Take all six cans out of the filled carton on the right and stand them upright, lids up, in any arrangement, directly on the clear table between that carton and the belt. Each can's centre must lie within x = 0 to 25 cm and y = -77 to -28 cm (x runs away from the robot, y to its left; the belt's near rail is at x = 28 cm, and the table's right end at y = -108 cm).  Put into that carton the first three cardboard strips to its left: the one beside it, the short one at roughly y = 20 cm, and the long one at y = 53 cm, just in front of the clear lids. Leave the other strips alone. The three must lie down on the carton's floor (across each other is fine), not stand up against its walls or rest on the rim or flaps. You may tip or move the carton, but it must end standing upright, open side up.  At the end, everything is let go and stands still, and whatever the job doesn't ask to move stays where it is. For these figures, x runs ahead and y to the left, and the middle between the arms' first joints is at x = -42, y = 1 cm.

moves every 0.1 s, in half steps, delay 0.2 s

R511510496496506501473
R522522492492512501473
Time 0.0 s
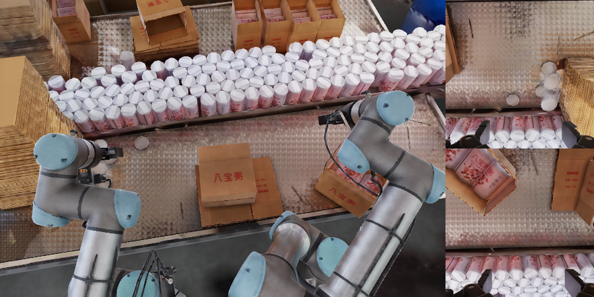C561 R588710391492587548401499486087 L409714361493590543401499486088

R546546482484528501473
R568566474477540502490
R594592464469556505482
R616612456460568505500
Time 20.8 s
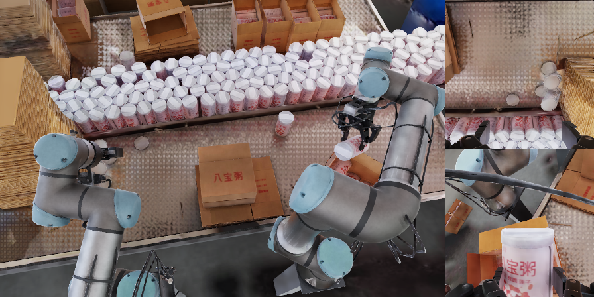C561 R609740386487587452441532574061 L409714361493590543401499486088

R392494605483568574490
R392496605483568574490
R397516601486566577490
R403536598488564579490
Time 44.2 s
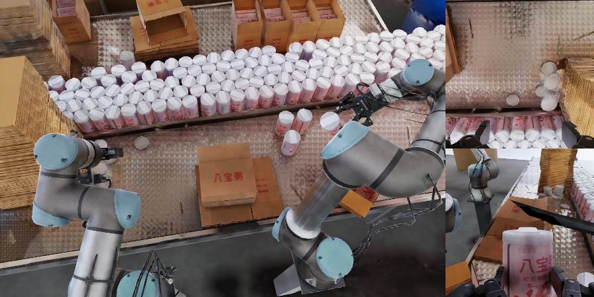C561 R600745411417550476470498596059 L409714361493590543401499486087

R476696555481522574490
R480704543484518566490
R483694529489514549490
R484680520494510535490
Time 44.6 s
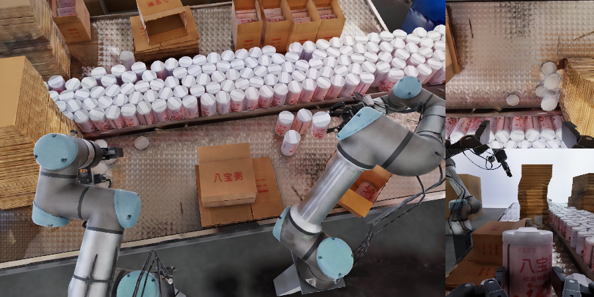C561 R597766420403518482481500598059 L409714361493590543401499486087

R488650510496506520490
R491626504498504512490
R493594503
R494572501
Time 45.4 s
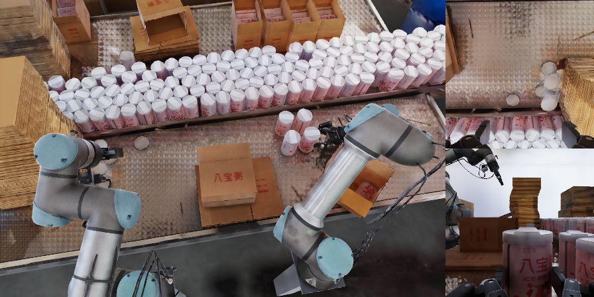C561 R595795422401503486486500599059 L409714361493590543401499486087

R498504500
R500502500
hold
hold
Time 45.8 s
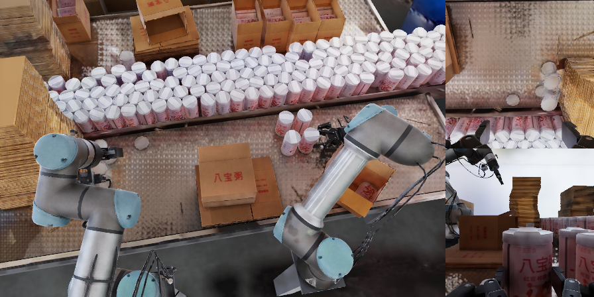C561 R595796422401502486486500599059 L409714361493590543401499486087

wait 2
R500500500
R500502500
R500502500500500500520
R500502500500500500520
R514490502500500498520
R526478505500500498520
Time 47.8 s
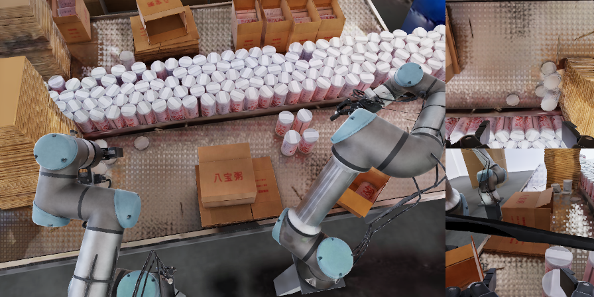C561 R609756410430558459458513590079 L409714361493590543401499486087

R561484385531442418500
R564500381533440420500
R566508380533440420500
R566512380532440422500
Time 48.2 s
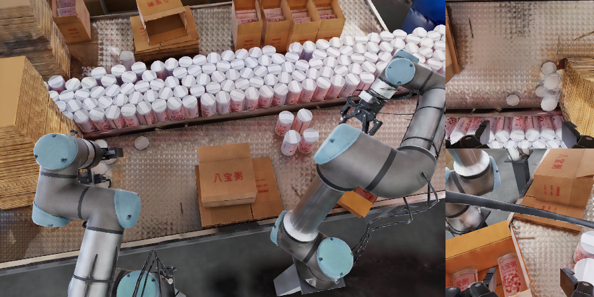C561 R616752397465582454443520580079 L409714361493590543401499486087

R563512385531442426500
R559512389529444428500
R552510404525452438500
R544508414522458445500
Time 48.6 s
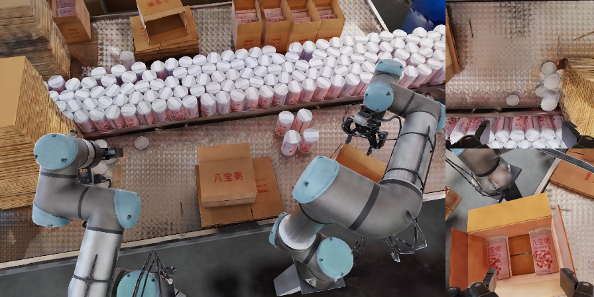C561 R624754383504593463433530567079 L409714361493590543401499486087

R534506433518468458500
R525504450514476468500
R516502466510484479500
R510502479506490487500
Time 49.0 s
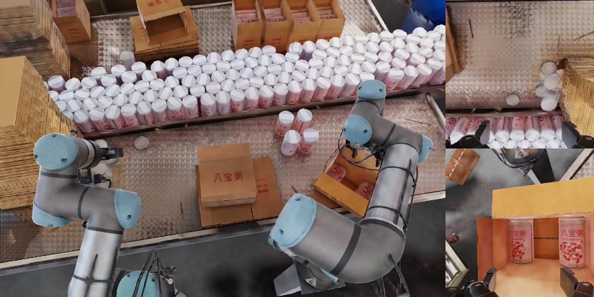C561 R629755373529592474429539559079 L409714361493590543401499486087

R506500489503494492500
R503500494
R503500496
hold
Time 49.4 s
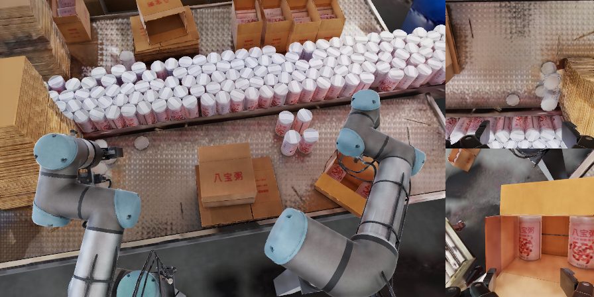C561 R630755371535591478429541557079 L409714361493590543401499486087

hold
hold
hold
hold
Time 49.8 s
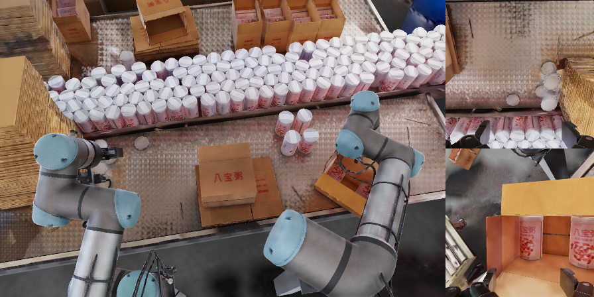C561 R630755371536591478429542557079 L409714361493590543401499486087

R503514496498500498490
R506528491496500497490
R509560481495500495490
R513588472491500492490
R519624461488500488495
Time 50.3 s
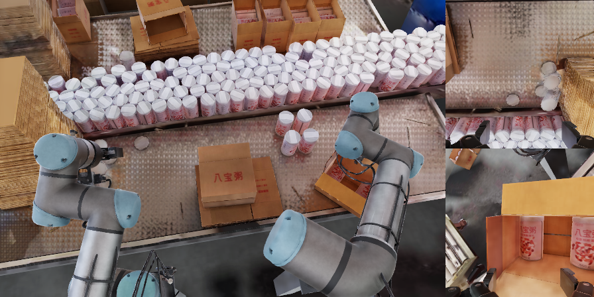C561 R631757370537590477429543556073 L409714361493590543401499486087

R523650451486500485500
R527662450486500485500
R527666450488500488500
R526650456492500490500
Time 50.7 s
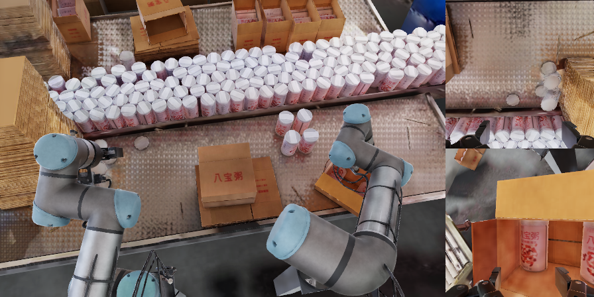C561 R633772365541587473432549554068 L409714361493590543401499486087

R523636461495500495500
R520608469
R516586477
R513566482
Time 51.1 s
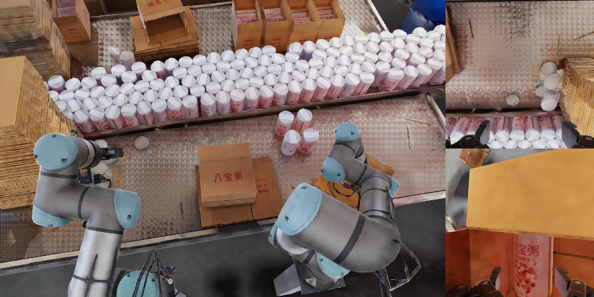C561 R636790360544585470434553553068 L409714361493590543401499486087

R511552486
R508534491
R505522495
R503512496500500500460
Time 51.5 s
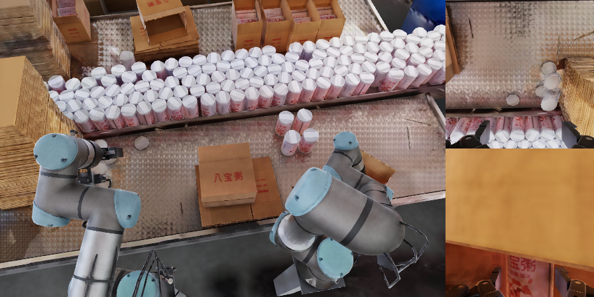C561 R638797358544584470434553552068 L409714361493590543401499486087

R500506498500500500460
R500504498500500500460
hold
R500502500500500500460
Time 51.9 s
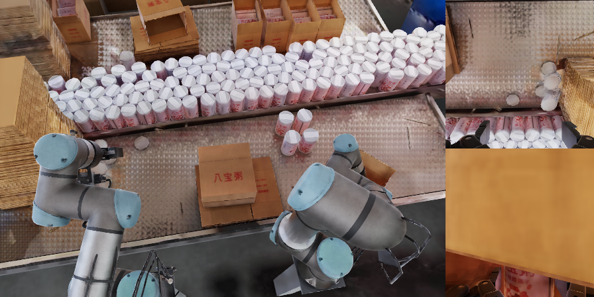C561 R638799358545584470434553553061 L409714361493590543401499486087

R500502500498500500460
R500502500498500500460
R495486503
R493470505
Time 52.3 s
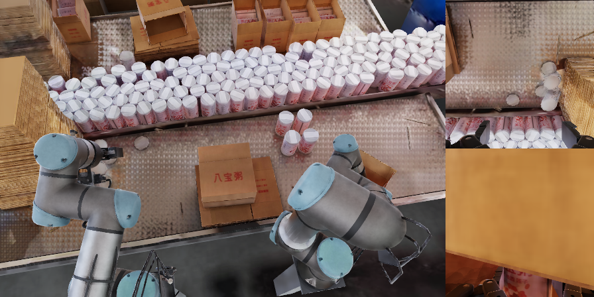C561 R638799358545584470434554552061 L409714361493590543401499486087

R488432512
R484398522
R479358529
R472328534
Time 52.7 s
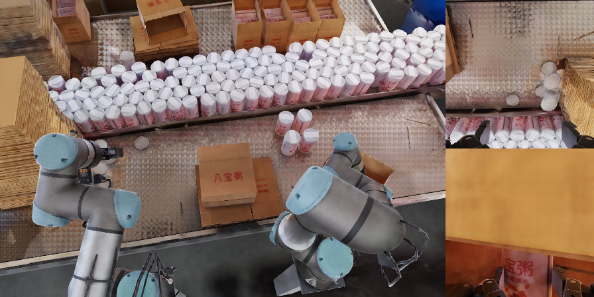C561 R637794359545584469434554552061 L409714361493590543401499486087

R467304537
R465290538
R461288550499506506490
R459288560498510512490
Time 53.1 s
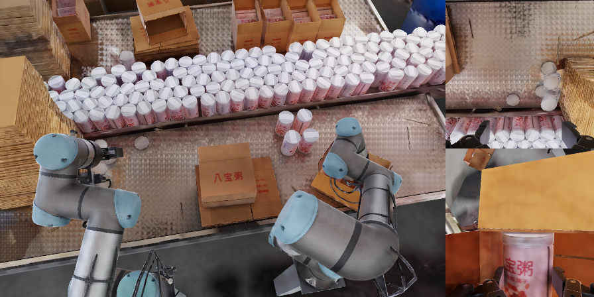C561 R634774363545584469434554552061 L409714361493590543401499486087

R456326586491526529490
R455362606486540544490
R458410622482552558490
R460446631478560565490
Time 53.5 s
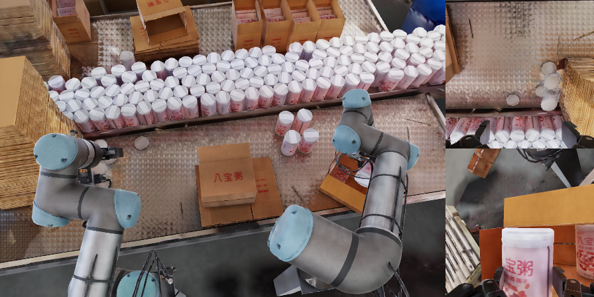C561 R630751371536586465433550555061 L409714361493590543401499486087

R463472636475566569490
R465486638475568571490
R465496640475568573490
R466500642475568573490
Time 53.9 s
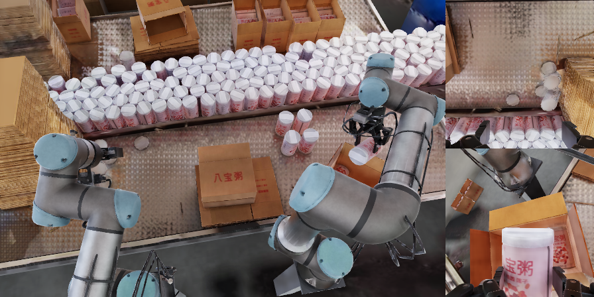C561 R625745387502588452437538567061 L409714361493590543401499486087

R466514646476566575490
R467526649478564577490
R467548652484562578490
R466566654488562581490
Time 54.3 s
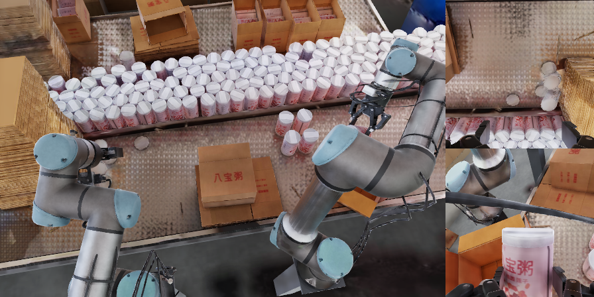C561 R621746404462577449447527580061 L409714361493590543401499486087

R466588656493560582490
R467606659497558585490
R469624661501558586490
R469634661503556586490
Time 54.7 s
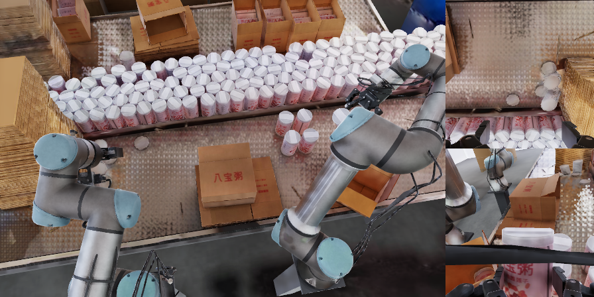C561 R616755422427555460461516591061 L409714361493590543401499486087

R473646652504554580490
R472652643505550576490
R479652608504538556490
R482650576503526539490
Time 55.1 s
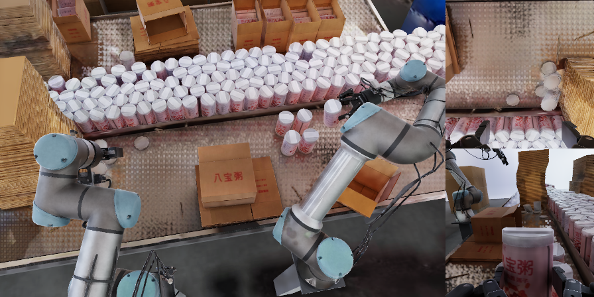C561 R612771441406525479479504598061 L409714361493590543401499486087

R488632545500516522490
R490614523500508512490
R492588513499504506490
R495566507
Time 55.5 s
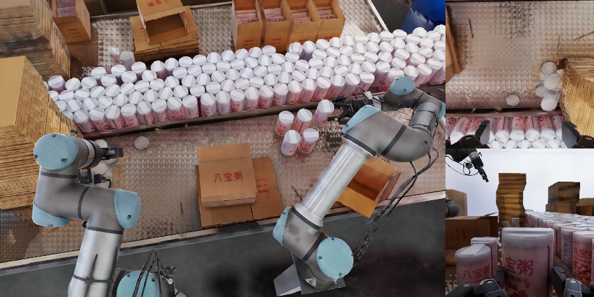C561 R611788450401510490490500599061 L409714361493590543401499486087

R495544503
R498526502
R498514502
R498506502
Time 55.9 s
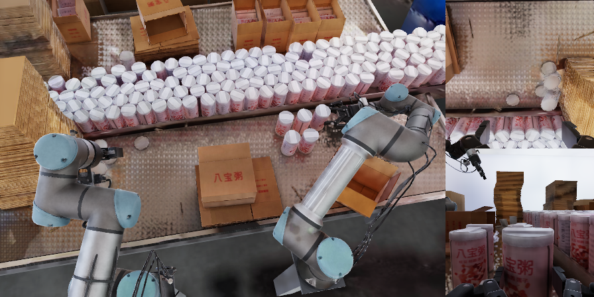C561 R610796450401509490490500600061 L409714361493590543401499486087

R498504502
hold
hold
hold
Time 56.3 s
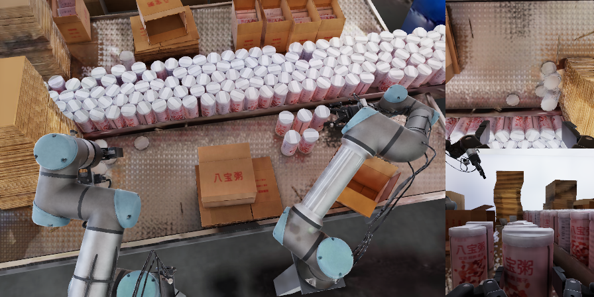C561 R610797451401509490490500600061 L409714361493590543401499486087

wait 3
R500500500
R500504500
R500504500500500500518
R500504500500500500518
R512492500500500500518
R524480502502500500518
R541450495503500494517
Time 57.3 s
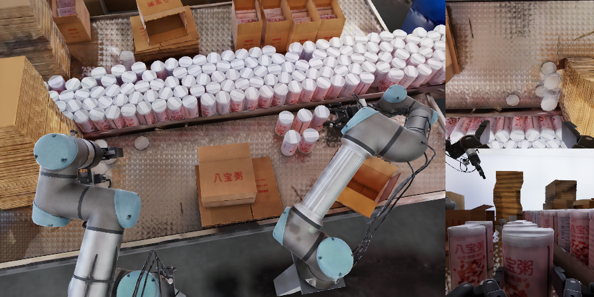C561 R610797451401509490490501600061 L409714361493590543401499486087

R559424488506498487500
R556390461514494468500
R549360440521490449500
R536344415528486434500
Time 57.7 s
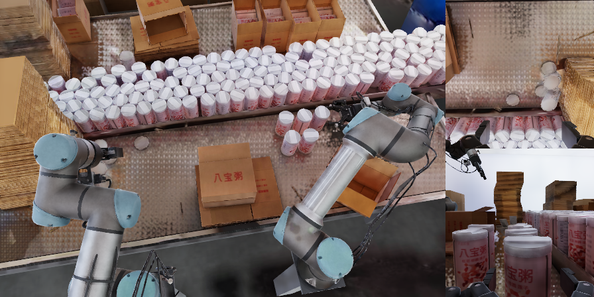C561 R615791450401512490490499599079 L409714361493590543401499486087

R522334398534482423500
R515340385539482418500
R510348374542480414500
R511372362546478415500
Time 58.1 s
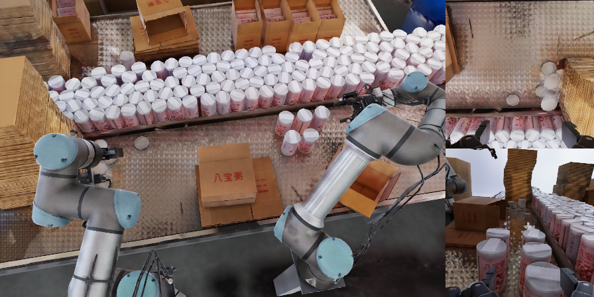C561 R619772440409540487482491598079 L409714361493590543401499486087

R510392351550476415500
R511422339553474420500
R510444329557472423500
R510472319560468427500
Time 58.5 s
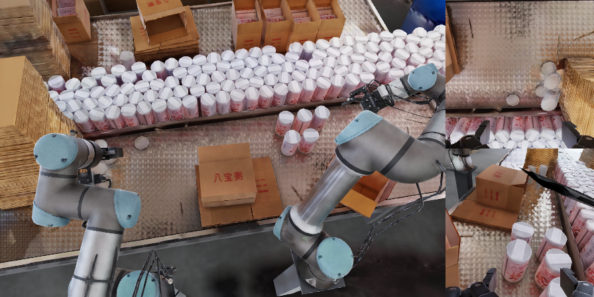C561 R620756423430571491468480593079 L409714361493590543401499486087

R512494311561466430500
R511508315558466435500
R509518323556466439500
R507520345548470448500
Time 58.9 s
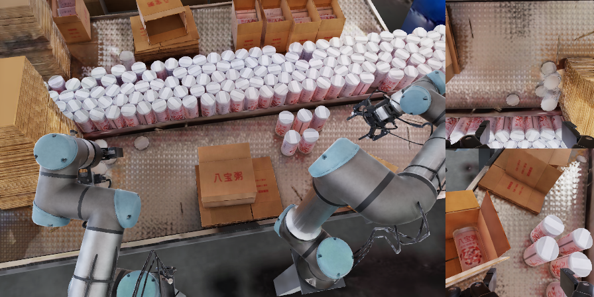C561 R621753402454589504449470581079 L409714361493590543401499486087

R506520365543474455500
R505518395533480465500
R502514419525484472500
R501510447515490482500
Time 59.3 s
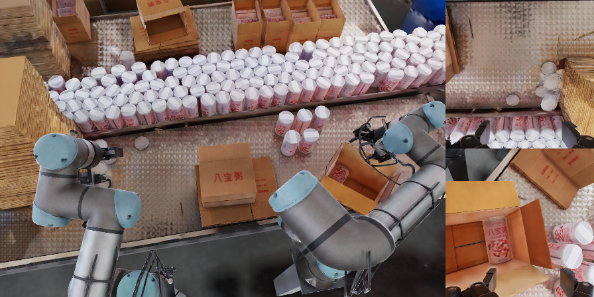C561 R622755383473594518433468567079 L409714361493590543401499486087

R499506469510494490500
R501504484505496493500
R501502492
R501502496
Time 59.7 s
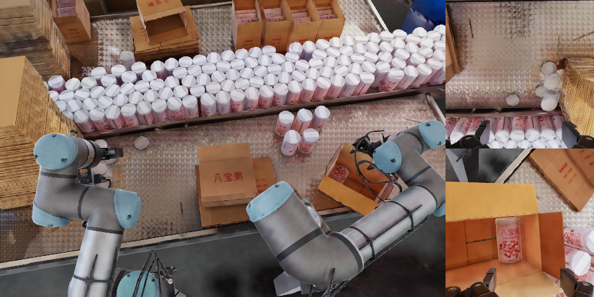C561 R622756377478595523428469562079 L409714361493590543401499486087

hold
hold
hold
hold
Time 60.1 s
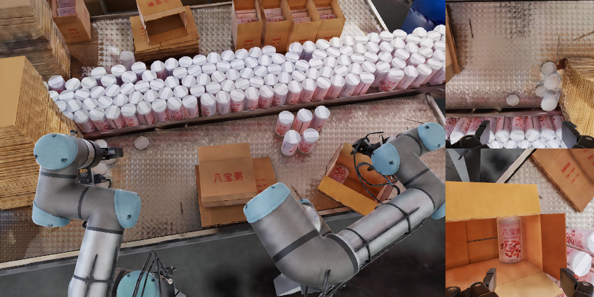C561 R622756377479595524427469561079 L409714361493590543401499486087

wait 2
R498514500502500502490
R496528499504498503490
R490562498507498505490
R486590498509496506490
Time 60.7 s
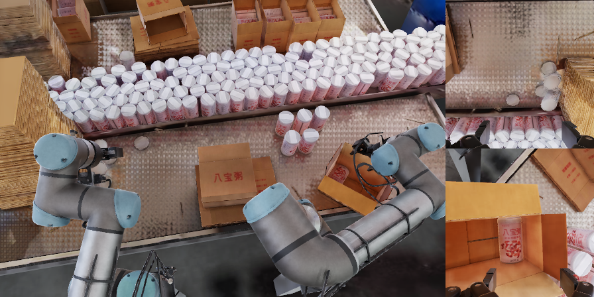C561 R622757377479595524427469561079 L409714361493590543401499486087

R480626496513494508495
R477656494517492509500
R476668498517492509500
R476672500515492509500
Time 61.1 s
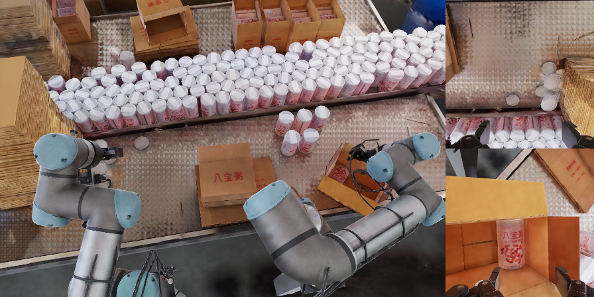C561 R621768376476593527427464558069 L409714361493590543401499486087

R477656502509494506500
R479638504506496503500
R482610507
R484588507
